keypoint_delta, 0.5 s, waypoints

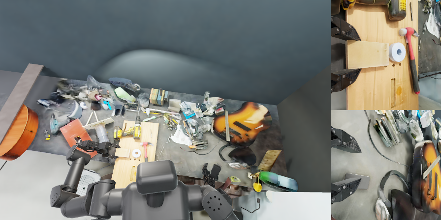R 333 1254 153, 31 74 59, 89 0 -46, 62. L -351 1267 259, 66 74 -7, -9 0 -100, 62. Camera 1308, 0 90 44, 100 0 0

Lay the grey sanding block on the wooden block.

R526509499543501492516502467 L500500500502500521498500478
